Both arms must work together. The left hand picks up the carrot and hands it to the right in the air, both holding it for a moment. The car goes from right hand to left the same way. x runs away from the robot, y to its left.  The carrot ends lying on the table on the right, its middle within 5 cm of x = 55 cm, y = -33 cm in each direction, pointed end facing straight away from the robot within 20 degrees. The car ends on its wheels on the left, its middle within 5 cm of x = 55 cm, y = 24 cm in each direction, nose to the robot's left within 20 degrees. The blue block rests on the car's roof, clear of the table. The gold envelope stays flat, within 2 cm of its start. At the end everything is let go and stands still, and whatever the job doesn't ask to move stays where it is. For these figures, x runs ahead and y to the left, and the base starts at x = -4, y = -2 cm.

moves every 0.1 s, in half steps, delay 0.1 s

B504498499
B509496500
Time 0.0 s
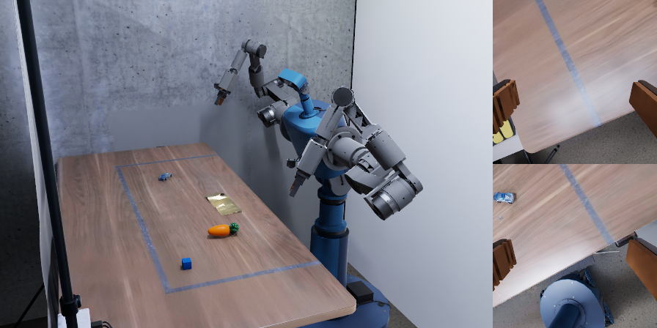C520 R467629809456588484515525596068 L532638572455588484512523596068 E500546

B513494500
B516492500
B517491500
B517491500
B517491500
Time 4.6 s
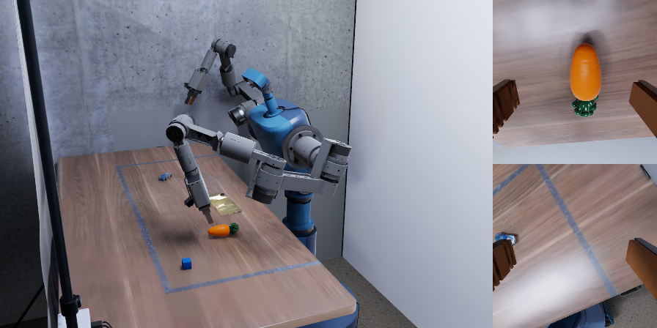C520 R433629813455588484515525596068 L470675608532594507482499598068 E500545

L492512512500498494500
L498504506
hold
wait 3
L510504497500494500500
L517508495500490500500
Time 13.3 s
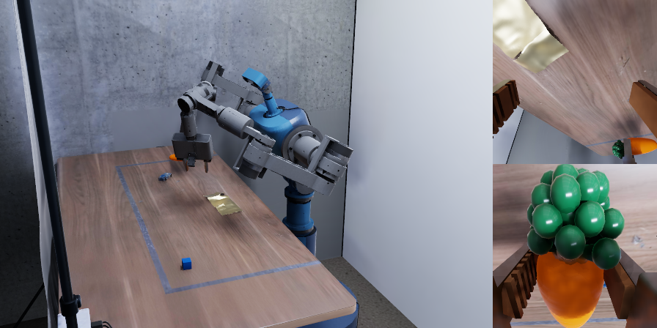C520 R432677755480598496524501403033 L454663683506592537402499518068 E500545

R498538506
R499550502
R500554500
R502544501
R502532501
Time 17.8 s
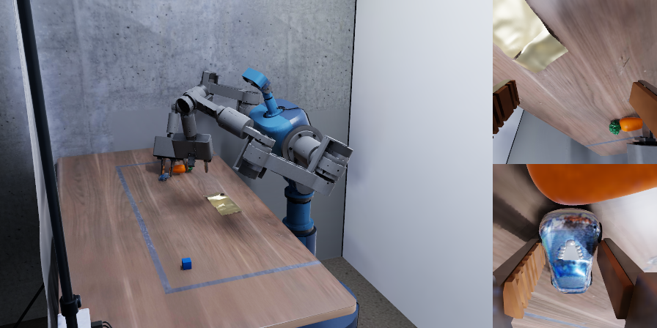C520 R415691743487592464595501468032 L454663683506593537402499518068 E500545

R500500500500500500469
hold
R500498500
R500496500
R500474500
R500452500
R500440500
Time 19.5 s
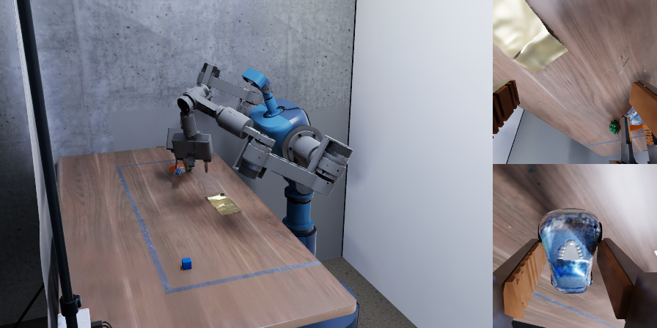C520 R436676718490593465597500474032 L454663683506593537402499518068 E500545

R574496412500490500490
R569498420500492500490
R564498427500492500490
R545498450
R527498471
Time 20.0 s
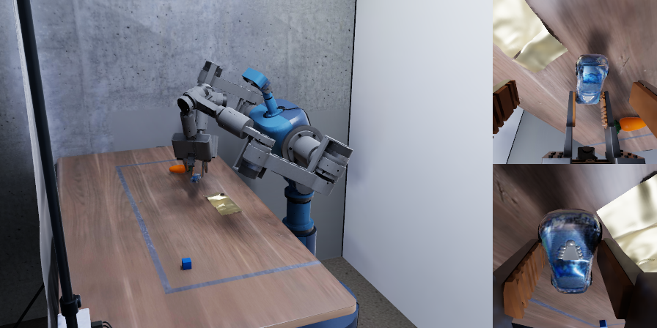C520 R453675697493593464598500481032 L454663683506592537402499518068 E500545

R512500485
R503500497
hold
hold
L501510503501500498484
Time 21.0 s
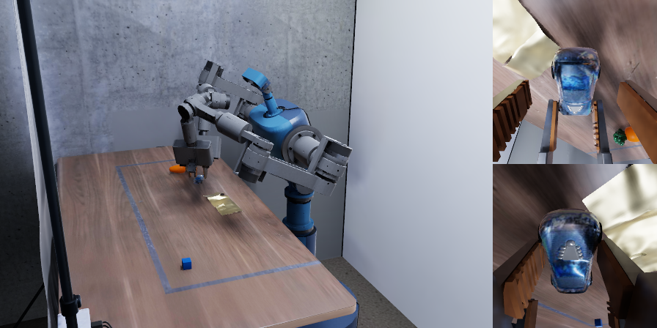C520 R456674695493593464598500482032 L454671687508593537402501519053 E500545

L502520507500502500460
L501510503500502500460
L499504502500500500470
L500502500500500500470
L500500500500500500470
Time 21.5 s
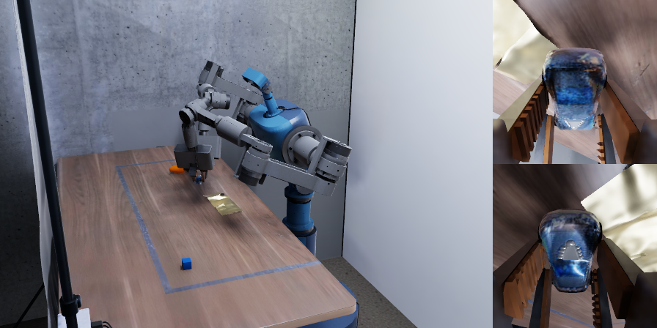C520 R456675695493593464598500481032 L455675689508593537402500520031 E500545

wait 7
R500500500500498500537
R500500500500498500537
R502486505500500500523
R502474511
R495458537 L501502496499504502490
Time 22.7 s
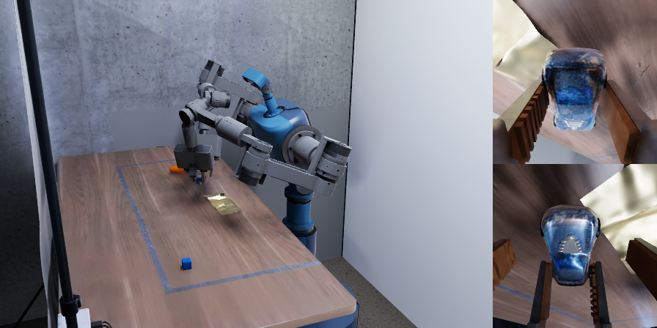C520 R456672695493593463598500482068 L455675688508593537402500520031 E500545

R489444560 L501502490499508504490
R474458584 L506502470495528509490
R464476602 L511504453491546514490
R459486609 L514504437488560517490
R457490614 L518504426484572520490
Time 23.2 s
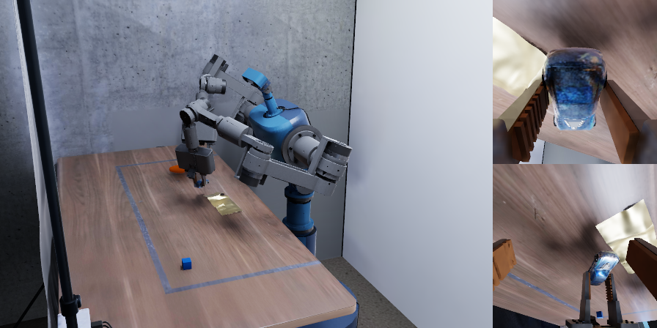C520 R451663715493593463599500483068 L457676681509595529412494547031 E500546

R456490605 L518506421484576515490
R460492598 L518506421485576512490
R473494569 L519506422487576508490
R483496541 L518506419485578505490
R493498519 L517504421484576503490
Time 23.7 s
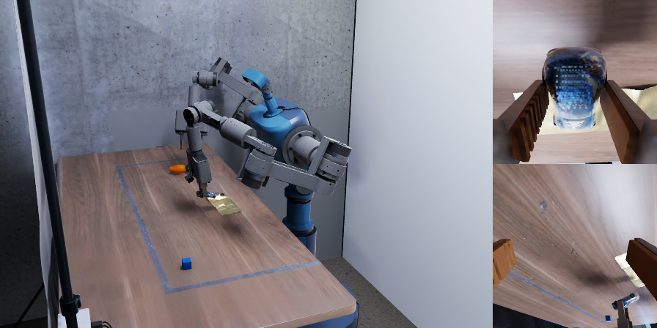C520 R442661739493593463598500482068 L462678659511599508470496595031 E500546

R498500506 L518504419485578499490
L518506419487578495490
L519506422487576493490
L517506421487578489490
L517506421486578485490
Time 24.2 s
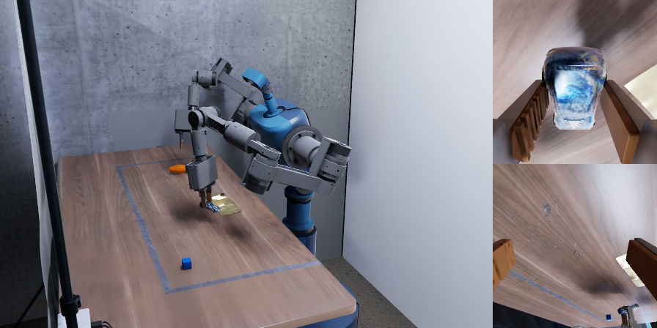C520 R441661741493593463598500482068 L467679638511598486546507589031 E500546

L519506422487574483490
L519504424488572481490
L514512437490558481490
L511522451491544484490
L508536471495526490490
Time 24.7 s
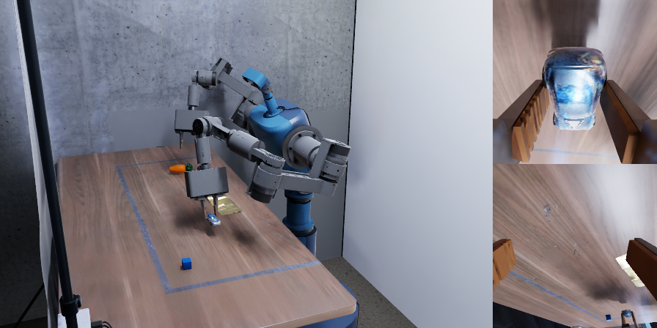C520 R441661741493593463598500482068 L471681619512594467591503541031 E500546

L502546488499508496490
L501538496
L501528498
L500516500
L500508500
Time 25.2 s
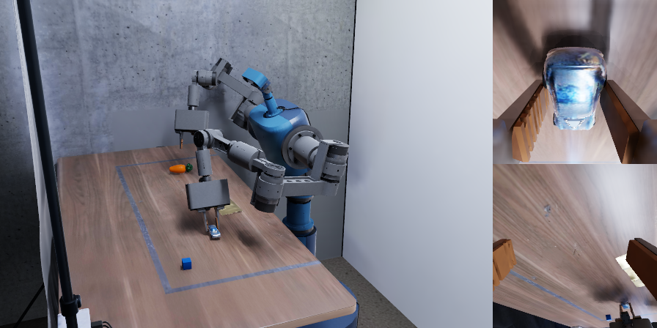C520 R441661741493593463598500482068 L472690616513593465594500534031 E500546

L500502500500500500520
L500498500500500500520
L500500500500500500511
hold
hold
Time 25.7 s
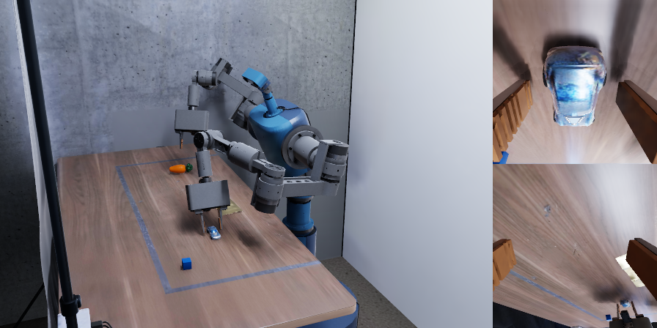C520 R441661741493593463598500482068 L472691616513593465594500534052 E500546

hold
L498488506
L497476509
L494454517
L489436524
L487450500500502500500
L485468476502504501500
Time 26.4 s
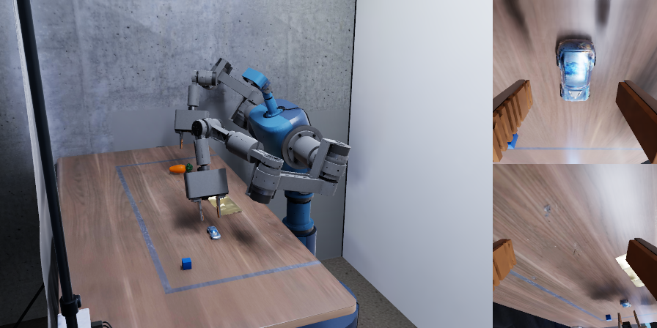C520 R441661741493593463598500482068 L470680619513593465594500533052 E500546

L478486437504506501517
L474502406506508502517
L474508393508506503500
L474508389508506503500
L472508388506508502500
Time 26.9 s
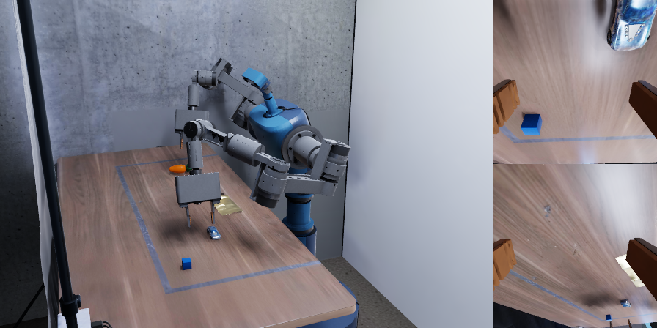C520 R441661741493593463598500482068 L464678598509594468597499525068 E500546

L470508386506508502500
L475508398508506503500
L476506405506506502500
L483504435
L493504459502500501500
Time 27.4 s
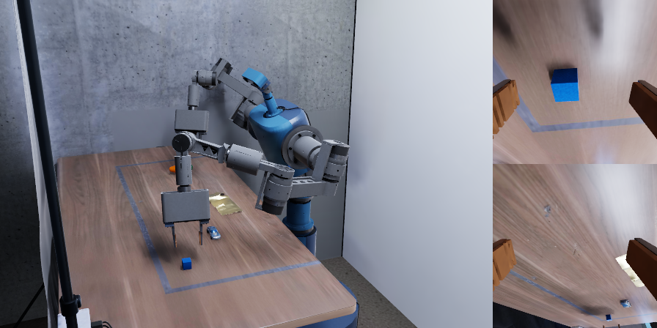C520 R441661741493593463598500482068 L457680570505596473598500518068 E500546

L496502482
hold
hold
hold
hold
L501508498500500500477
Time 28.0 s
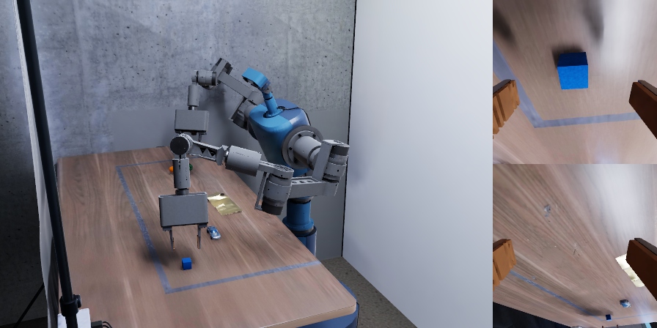C520 R441661741493593463598500482068 L456680567505596474598500518068 E500546

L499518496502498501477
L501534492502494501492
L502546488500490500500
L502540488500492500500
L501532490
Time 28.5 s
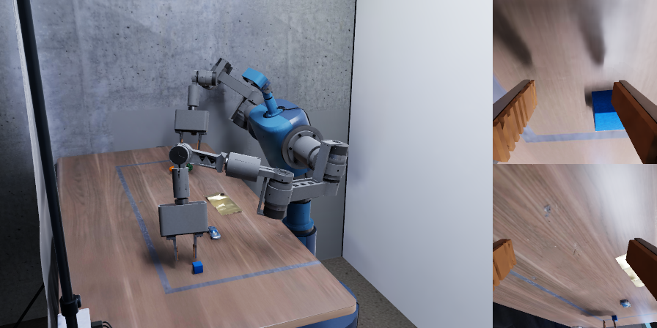C520 R441661741493593463598500482068 L456688565506597475597500522046 E500546

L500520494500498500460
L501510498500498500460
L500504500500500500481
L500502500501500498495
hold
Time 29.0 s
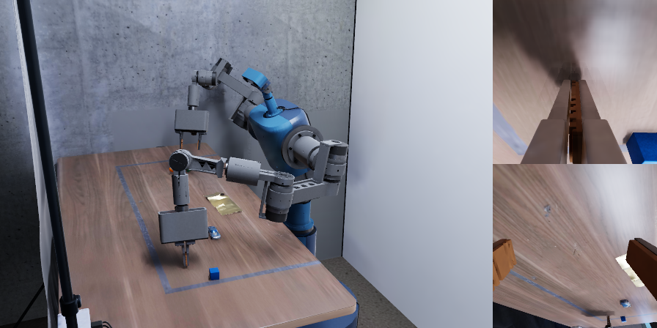C520 R441661741493593463598500482068 L456692564506597475597500524000 E500546

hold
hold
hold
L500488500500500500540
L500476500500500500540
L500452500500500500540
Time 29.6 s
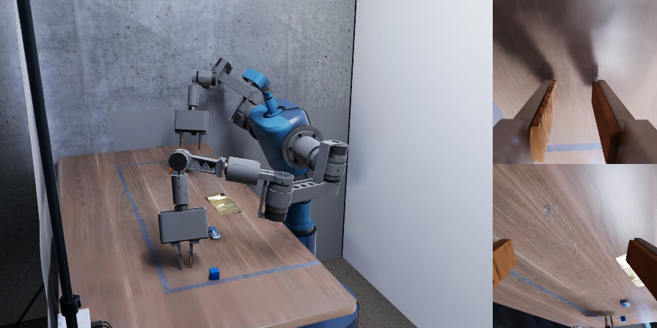C520 R441661741493593463598500482068 L456690563506597475597500524031 E500546

L500432500500500500528
L508446494504500501512
L519464490508500503500
L544488471515502505500
L567506456521502505500
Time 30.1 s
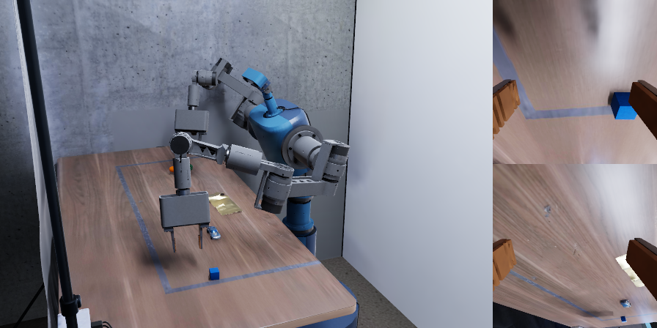C520 R441661741493593463598500482068 L459678562505598479597500523068 E500546

L574512452523502506500
L577512449525502507500
L556508462520500505500
L535506478511498504500
L516502491
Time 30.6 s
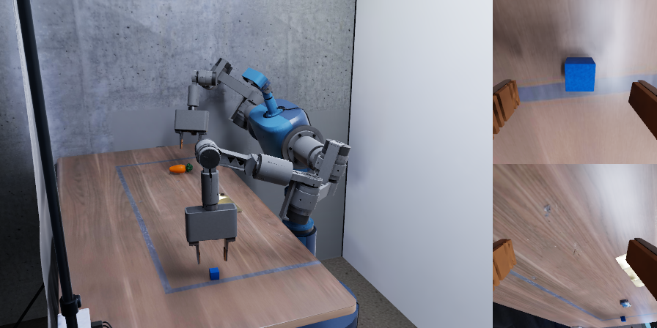C520 R441661740493593463598500482068 L477680551500600499598500522068 E500546

L503500497
hold
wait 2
L496508501
L492516504501502498500
L492532505501502498477
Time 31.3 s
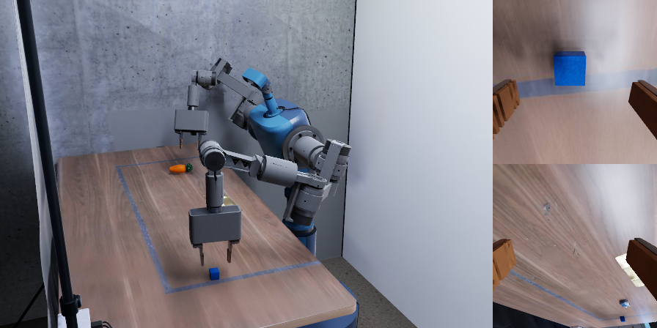C520 R441661740493593463598500483068 L478681550499600500598501522068 E500546

L492546504501500498477
L497540501501500498493
L499532502
L500520500500500500460
L501510498500500500460
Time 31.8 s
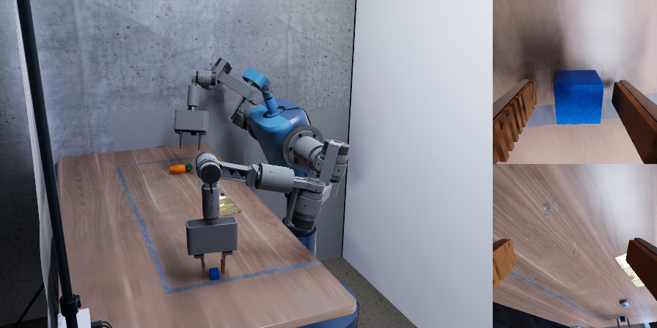C520 R441661740493593463598500483068 L476691551500600501598499521035 E500546

L500504500500500500477
L500502500500500500478
L500502500500500500478
hold
L500498500
L500496500
L501474504
L499452508
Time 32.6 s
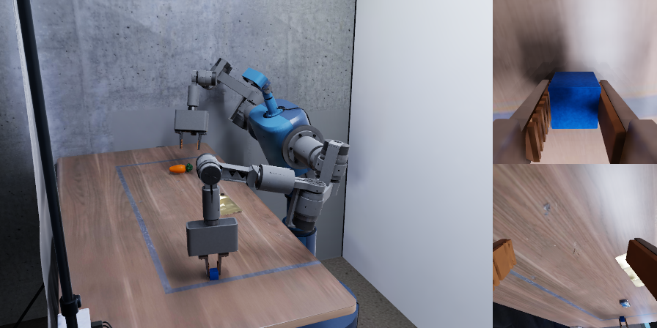C520 R441661740493593463598500483068 L477690551500600500598500521024 E500546

L498448535500498500490
L497450563500496500490
L496468588500494500490
L495488607500494500490
L495496613500496500490
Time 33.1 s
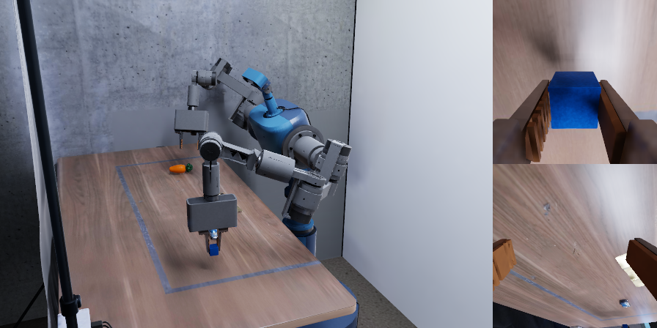C520 R441661740493593463598500483068 L476679567500600500597500526024 E500546

L496498611500494500490
L495498613500494500490
L495498615500496500490
L494498604500496500490
L495498596500496500490
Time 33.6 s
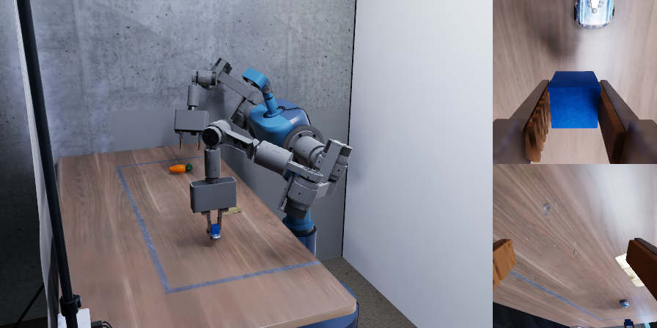C520 R441661740493593463598500483068 L475678597500600500595499532024 E500546

L497498567
L499500538498500499490
L500500519
L500500506
hold
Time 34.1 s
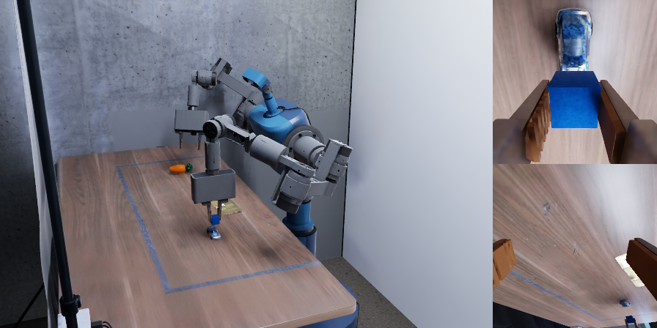C520 R441661740493593463598500483068 L474678610501600500594500533024 E500546

hold
L496502505
L493506512502502501490
L492516523502504501490
L490526528502506501490
L493530519
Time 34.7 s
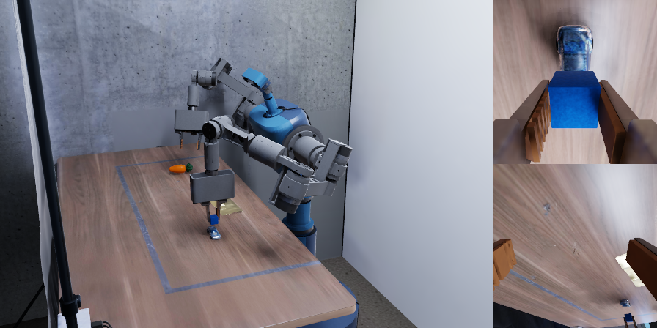C520 R441661740493593463598500483068 L473680614500600501595500532024 E500546

L497530508
L499522504
L500514500
L500508500
hold
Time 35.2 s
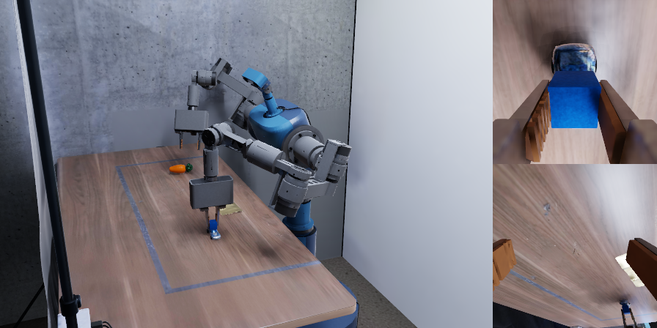C520 R441661740493593463598500483068 L472686616500600501595500530024 E500546

L500500500500500500525
L500500500500500500525
L500500500500500500513
hold
hold
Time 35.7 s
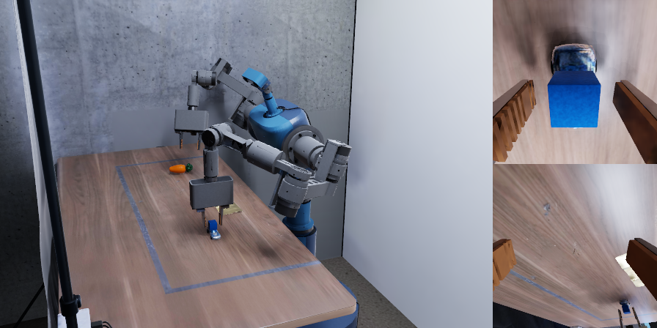C520 R441661740493593463598500483068 L472686616500600501595500530048 E500546

hold
L500486500
L500474500
L498446499500500500520
L500424500500500500520
L499416502500500500505
L499414502
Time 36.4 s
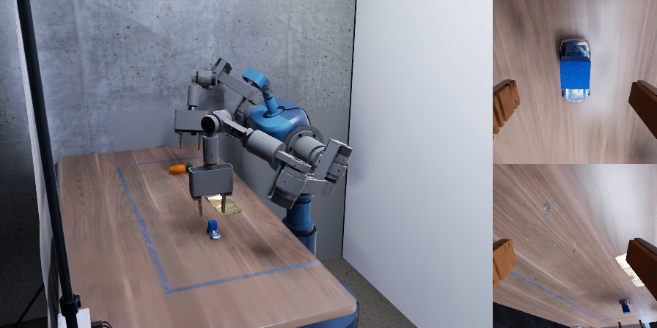C520 R441661740493593463598500483068 L472673615500600501595500531068 E500546

L499438502
L500464500
L500484500
hold
hold
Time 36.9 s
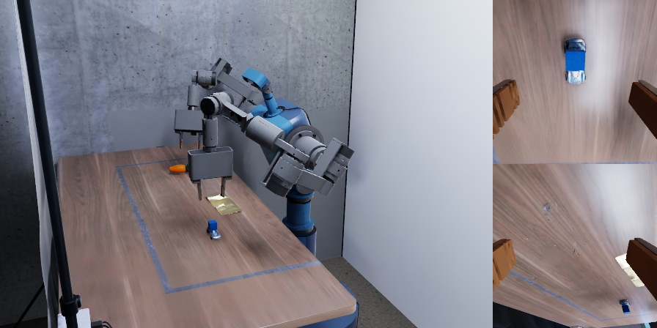C520 R441661740493593463598500483068 L472661616500600501595500531068 E500546

hold
hold
hold
hold
hold
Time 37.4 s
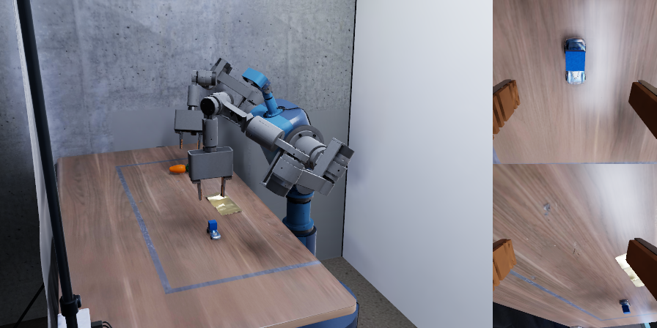C520 R441661740493593463598500483068 L472661616500600501595500531068 E500546

hold
hold
hold
hold
hold
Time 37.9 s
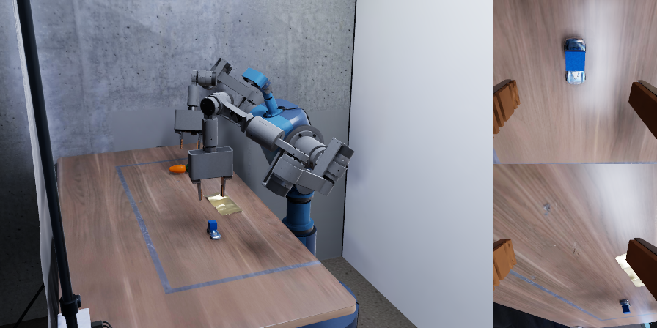C520 R441661740493593463598500483068 L472661616500600501595500531068 E500546

hold
hold
hold
hold
hold
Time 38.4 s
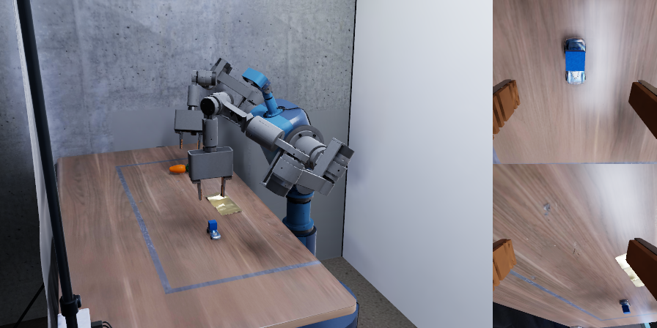C520 R441661740493593463598500483068 L472661616500600501595500531068 E500546

done
